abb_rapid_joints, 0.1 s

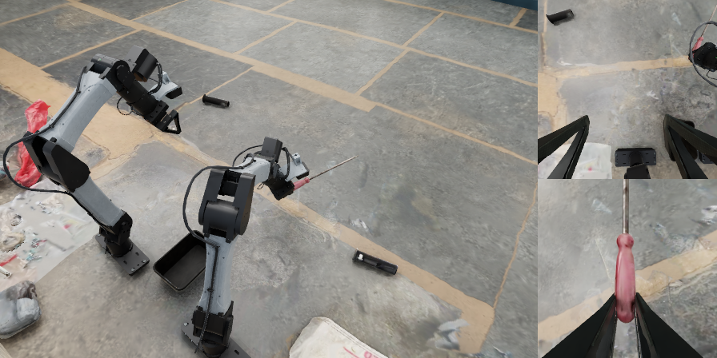R joints 25 117 85 -27 18 43, 478 -48 82, 59 -7 -81, -35 -92 -18, 24. L joints 13 78 100 -86 7 11, 273 255 310, 46 -1 -89, 0 -100 2, 98. Camera -164 -534 937, 53 47 -71, 67 -75 0
T_ROB_R: MoveAbsJ [24.8,116.8,85.3,-26.7,17.9,43.4], vmax, fine, tool0;
T_ROB_R: g_MoveTo 23.5;
T_ROB_L: MoveAbsJ [13.2,77.9,100.4,-85.9,6.9,11.4], vmax, fine, tool0;
T_ROB_L: g_MoveTo 98.2;

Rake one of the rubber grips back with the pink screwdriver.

T_ROB_R: MoveAbsJ [27.3,121.1,89.4,-34.2,15.2,32.2], vmax, fine, tool0;
T_ROB_R: g_MoveTo 0.0;
